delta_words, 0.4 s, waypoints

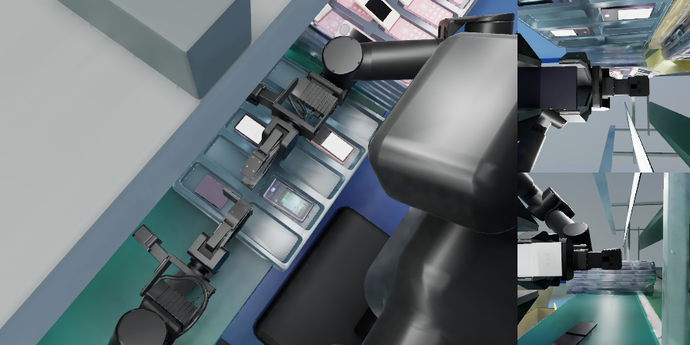R -18 773 234, -60 0 -80, 0 100 0, 58. L -30 773 170, 60 0 80, 1 -100 -1, 41. Camera 944, 0 95 30, 100 0 0

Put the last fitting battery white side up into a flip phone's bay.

R left 24 up 1 near 32 tipaway 0 open 1 L right 4 down 1 away 1 tipaway 1 tipright 2 close 6
